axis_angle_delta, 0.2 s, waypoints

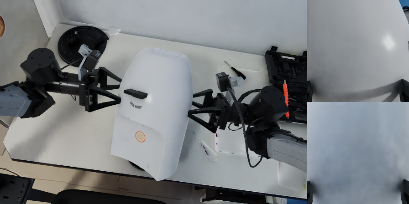R 267 -117 214, -1 100 -3, 79 -1 -61, 95. L 270 81 221, 4 -100 0, -83 -3 55, 95. Camera -9 2 720, 47 -3 -88, 14 -98 11

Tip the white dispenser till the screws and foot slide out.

right position: -3.1 1.5 2.0; rotation: 0.26 -0.89 0.38 12.1; gripper: 9.4
left position: -3.7 -1.5 1.5; rotation: -0.23 -0.82 -0.52 7.6; gripper: 9.3
